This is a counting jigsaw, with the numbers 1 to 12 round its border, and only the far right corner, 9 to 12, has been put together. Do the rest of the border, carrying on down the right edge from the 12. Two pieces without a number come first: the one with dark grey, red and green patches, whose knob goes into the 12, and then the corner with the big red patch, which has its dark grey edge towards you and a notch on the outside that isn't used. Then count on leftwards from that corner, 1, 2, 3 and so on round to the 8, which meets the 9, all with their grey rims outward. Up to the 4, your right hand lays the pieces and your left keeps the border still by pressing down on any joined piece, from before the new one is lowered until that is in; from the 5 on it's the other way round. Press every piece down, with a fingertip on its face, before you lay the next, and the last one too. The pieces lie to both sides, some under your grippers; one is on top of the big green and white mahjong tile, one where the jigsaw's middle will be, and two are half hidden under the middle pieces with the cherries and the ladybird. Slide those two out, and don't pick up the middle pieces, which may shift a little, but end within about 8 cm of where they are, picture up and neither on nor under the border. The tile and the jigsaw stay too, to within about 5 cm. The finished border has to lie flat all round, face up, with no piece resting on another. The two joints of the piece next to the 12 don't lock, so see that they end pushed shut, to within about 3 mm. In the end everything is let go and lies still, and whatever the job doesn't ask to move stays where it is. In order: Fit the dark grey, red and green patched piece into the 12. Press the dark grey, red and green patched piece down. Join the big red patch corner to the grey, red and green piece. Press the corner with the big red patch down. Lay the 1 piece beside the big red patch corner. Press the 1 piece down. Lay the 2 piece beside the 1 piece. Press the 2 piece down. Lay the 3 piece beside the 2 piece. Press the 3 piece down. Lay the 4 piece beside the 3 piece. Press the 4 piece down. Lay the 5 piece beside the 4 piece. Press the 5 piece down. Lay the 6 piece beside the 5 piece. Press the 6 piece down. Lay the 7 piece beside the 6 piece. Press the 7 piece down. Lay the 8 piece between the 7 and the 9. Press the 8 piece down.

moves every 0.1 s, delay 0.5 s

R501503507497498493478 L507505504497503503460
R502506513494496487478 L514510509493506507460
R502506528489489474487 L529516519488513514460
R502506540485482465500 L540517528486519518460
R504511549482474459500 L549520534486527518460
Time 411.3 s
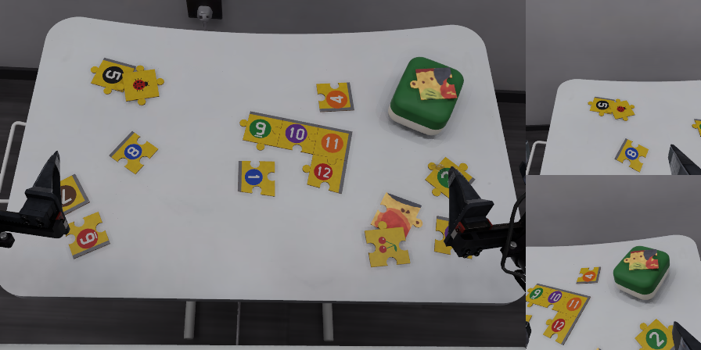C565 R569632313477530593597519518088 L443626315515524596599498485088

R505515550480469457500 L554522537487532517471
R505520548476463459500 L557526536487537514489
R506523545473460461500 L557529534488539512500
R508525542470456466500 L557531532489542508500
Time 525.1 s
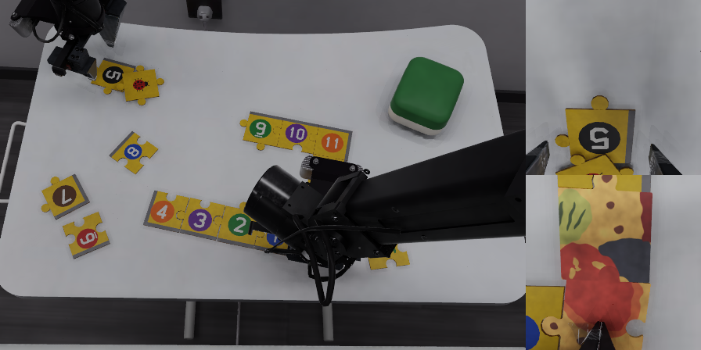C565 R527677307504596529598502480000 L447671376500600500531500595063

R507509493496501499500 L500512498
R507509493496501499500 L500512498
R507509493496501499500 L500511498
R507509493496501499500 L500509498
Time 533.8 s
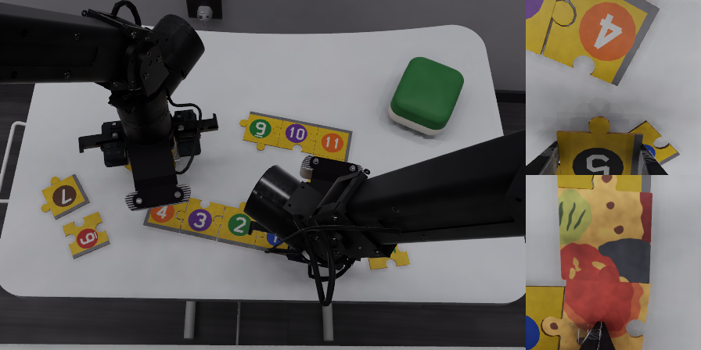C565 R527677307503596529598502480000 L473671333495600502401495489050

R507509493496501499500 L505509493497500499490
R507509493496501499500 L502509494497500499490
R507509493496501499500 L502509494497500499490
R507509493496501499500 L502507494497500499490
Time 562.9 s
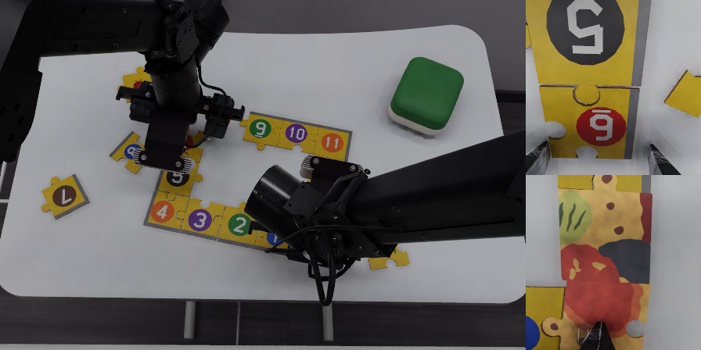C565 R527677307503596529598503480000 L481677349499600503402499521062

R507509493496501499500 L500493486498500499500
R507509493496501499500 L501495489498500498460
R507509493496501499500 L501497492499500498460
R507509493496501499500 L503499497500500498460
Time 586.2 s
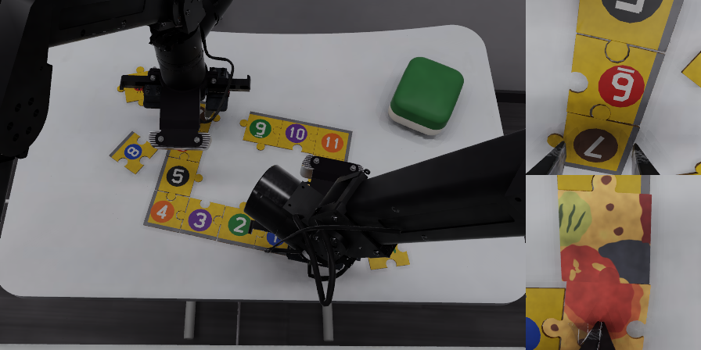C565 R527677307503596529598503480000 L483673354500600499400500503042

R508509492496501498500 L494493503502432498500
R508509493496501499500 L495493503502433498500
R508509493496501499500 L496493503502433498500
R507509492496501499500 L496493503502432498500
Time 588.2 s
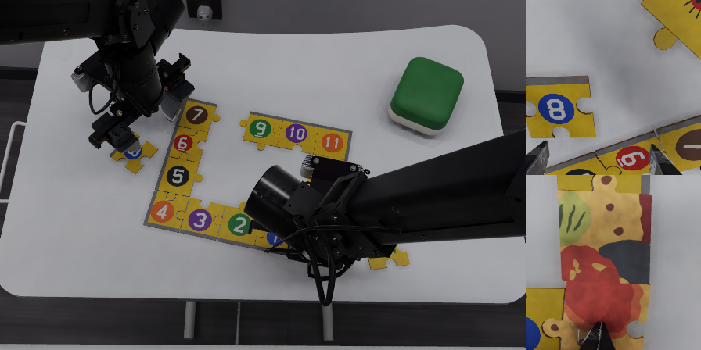C565 R527677307503596529598503480000 L469672345499600497557503582064

R508509493496501499500 L495495503502442499500
R508509493496501499500 L497495504502458499500
R507509492496501499500 L498495504502471499500
R507509492496501499500 L499495505502485500500
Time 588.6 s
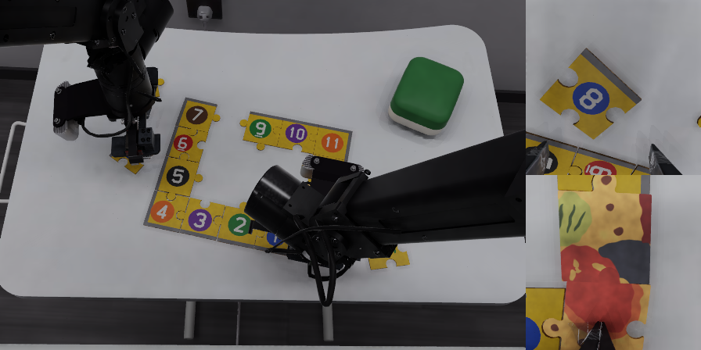C565 R527677307503596529598503480000 L466671344500600498479502598064

R507509492496500498500 L500495505503494500500
R507509492496500498500 L500495505503498500500
R508509492496501499500 L500495506
R508509493496501499500 L500495506
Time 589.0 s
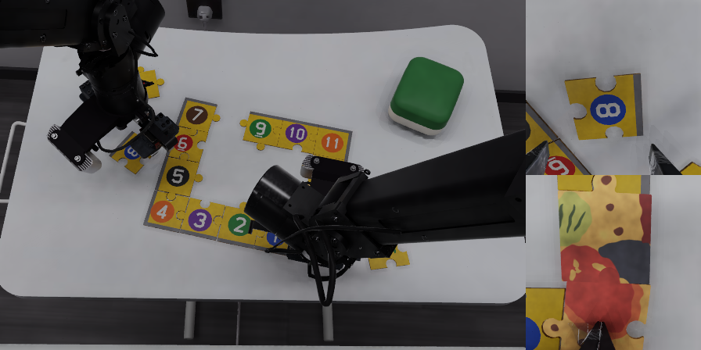C565 R527677307503596529598503480000 L465671343500600498426501567064

R508509492496501499500 L500495506
R507509492496501498500 L500496505
R507509492495501498500 L501497504
R508509492496501498500 L500499502
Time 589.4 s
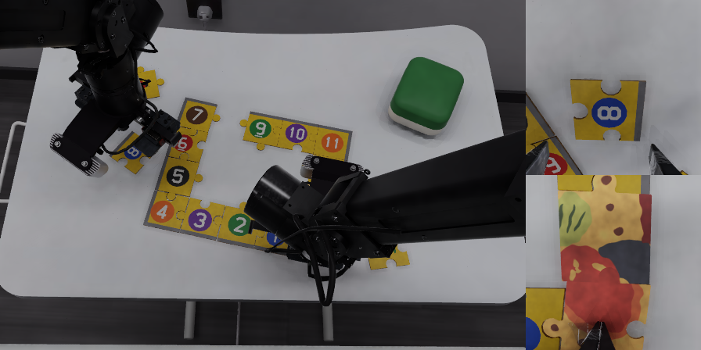C565 R527677307503596529598503480000 L464671342500600498420501560064

R508509492496501499500
R508509492496501499500
R507509492496500498500
R507509492496500498500
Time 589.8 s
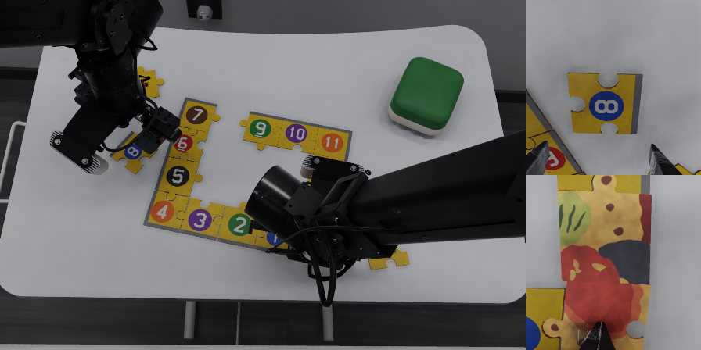C565 R527677307503596529598503480000 L464670344500600500420500559064

R508509492496501498500 L500507500
R508509492496501499500 L500512500
R508509493496501499500 L499515500
R508509492496501498500 L499513499
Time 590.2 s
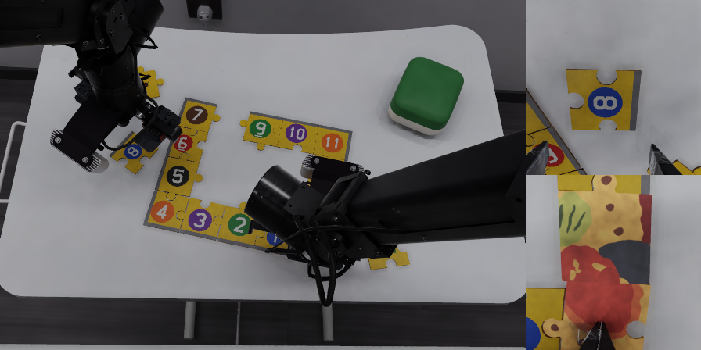C565 R527677307503596529598503480000 L464670344500600500420500559064

R507509492496501498500 L499511499
R508509492496501498500 L499510499
R508509493496501498500 L499511498
R508509493496501498500 L499510499
R508509492496501498500 L500510499
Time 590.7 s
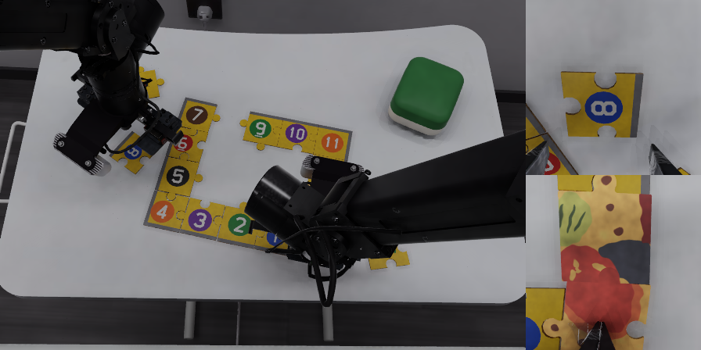C565 R527677307503595530598503480000 L465672344500600501420499559064

R508509492496501499500 L500510498
R508509493496501499500 L499507498
R508509492496501499500 L499505498
R507509492496500498500 L499504498
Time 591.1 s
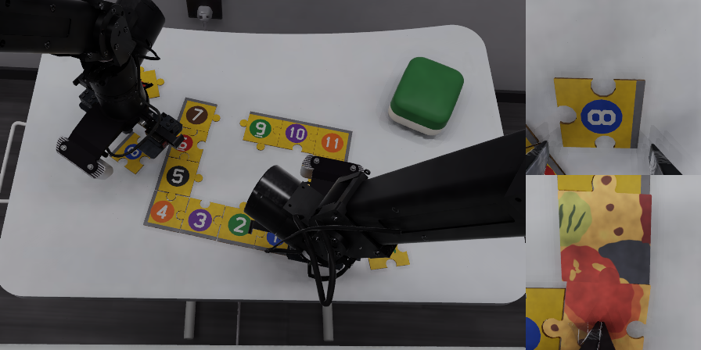C565 R527677307503596529598503480000 L465675345500600501419499559064

R507509492496500498500 L499504498
R508509492495501498500 L499504498499500500478
R508509492496501498500 L499503498499500500478
R507509492496501499500 L499503499499500500487
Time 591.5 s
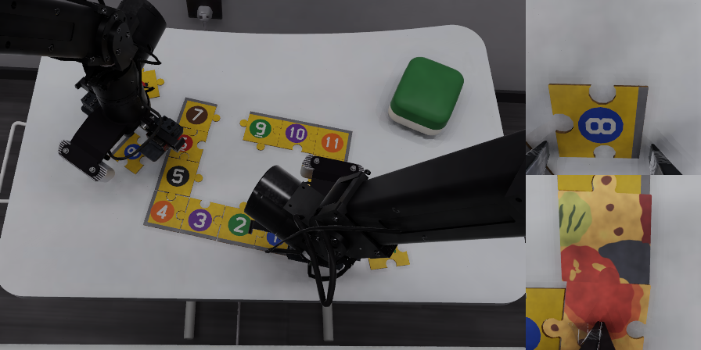C565 R527677307503595530598503480000 L465677345500600501419499559064

R508509492496501499500 L498503499499500500492
R508509492496501499500 L499502499499500500492
R507509492496500498500 L499502499500500500492
R507509492495500498500 L499502499
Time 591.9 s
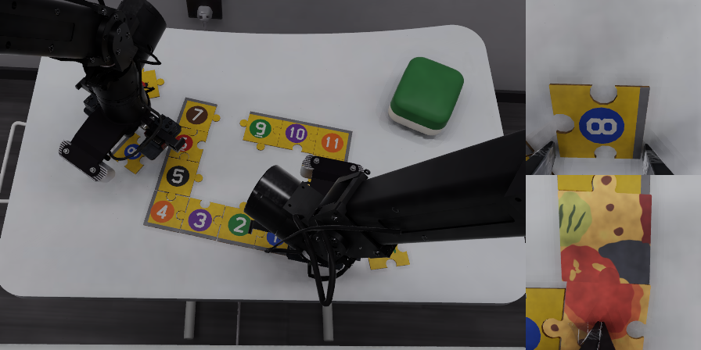C565 R527677307503596529598503480000 L465677344501600501419500559053

R508509492495501498500 L499502499
R508509492496501499500 L499502499
R507509492496501499500 L499502499
R507509492496501499500 L499502499
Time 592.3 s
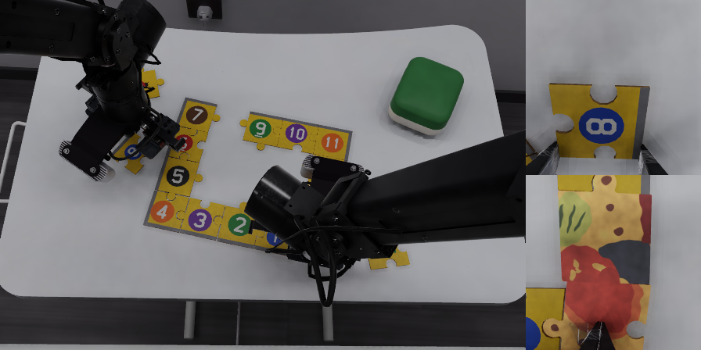C565 R527677307503595530598503480000 L465678344501600501419500559050

R507509492496501498500 L499502499
R507509492496500498500 L499502499
R508509492496501498500 L499502499
R508509493496501499500 L499502499
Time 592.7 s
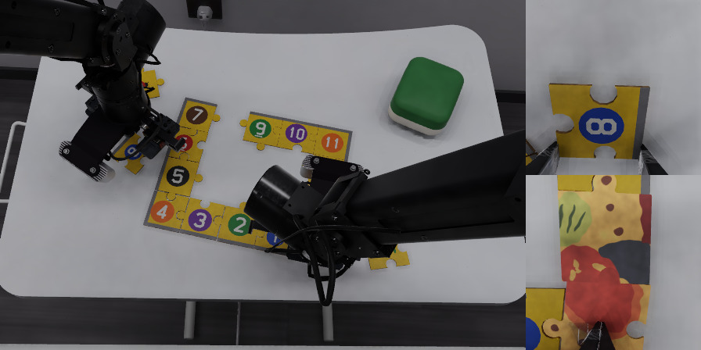C565 R527677307503596529598503480000 L465678344501600501419500559050

R508509493496501499500 L499502499
R507509492496501499500 L499502499
R507509492496501499500 L499502499
R507509492496500498500 L499502499
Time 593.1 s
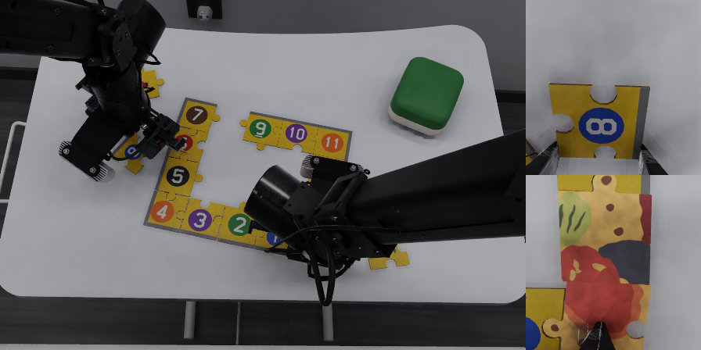C565 R527677307503596529598503480000 L465678344501600501419500559050

R507509492496500498500 L499494499
R508509492496501498500 L499487499
R508509493496501499500 L506482501499507500490
R508509493496501499500 L516478505500514499490
R507509492496501499500 L534480510501530497490
R507509492496501498500 L547484511501542497490
R507509492496501498500 L557492511501552496490
R508509492496501498500 L559495511500556496490
R508509493496501499500 L555498510501553496490
R508509492496501499500 L550499509501549496490
